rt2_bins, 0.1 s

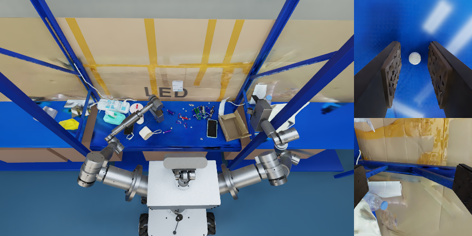R 397 -413 416, 92 2 -38, 38 -2 92, 78. L 512 160 17, 2 -4 -100, -82 -57 1, 24. Camera -196 48 1307, 49 -3 -87, -2 -100 2

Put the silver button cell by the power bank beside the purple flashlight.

0 128 128 128 128 128 128 0 129 128 128 128 128 128 182
